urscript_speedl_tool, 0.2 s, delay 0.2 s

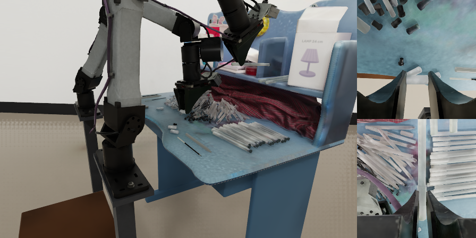R 184 77 724, 49 81 33, 40 12 -91, 8. L 25 235 748, 9 100 -4, 62 -9 -78, 24. Camera 291, 0 34 94, 100 0 0

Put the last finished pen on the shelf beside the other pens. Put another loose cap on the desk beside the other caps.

speedl(in_tool([0.050, 0.011, 0.123, 0.00, 0.06, 0.01]), a=5) # right
rq_move(255) # right
speedl(in_tool([0.000, 0.053, 0.036, 0.02, 0.00, 0.22]), a=5) # left
rq_move(255) # left
